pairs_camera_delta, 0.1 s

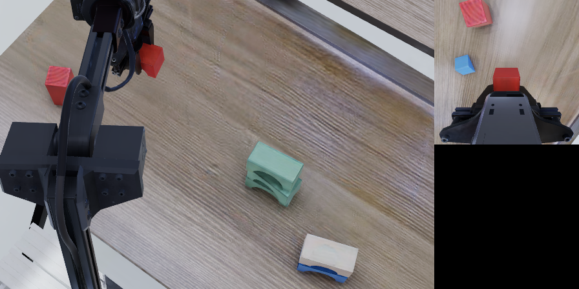R -99 -112 856, 2 42 91, 35 -85 38, 29. Camera 848, 0 -39 -92

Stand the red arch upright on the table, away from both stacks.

position x=-8 y=+0 z=+26 rotation rx=+1.7 ry=-0.5 rz=+0.9 grip=-13
